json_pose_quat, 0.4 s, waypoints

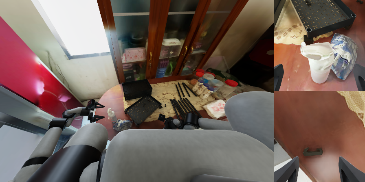R 283 -154 63, 15 32 -93, 89 -45 -1, 50. L 351 317 173, 26 -83 -50, -95 -30 0, 89. Base. Camera 65 60 691, 70 1 -72, 1 -100 0
{"right": {"position": [0.283, -0.154, 0.063], "rotation": [0.100, -0.837, -0.516, -0.152], "gripper": 0.050}, "left": {"position": [0.351, 0.317, 0.173], "rotation": [0.297, 0.699, -0.511, 0.403], "gripper": 0.089}, "base": [0.000, 0.000, 0.000]}

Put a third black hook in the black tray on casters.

{"right": {"position": [0.271, -0.160, 0.054], "rotation": [0.100, -0.837, -0.517, -0.150]}, "left": {"position": [0.351, 0.316, 0.173], "rotation": [0.296, 0.698, -0.512, 0.403]}, "base": [0.000, 0.000, -0.001]}
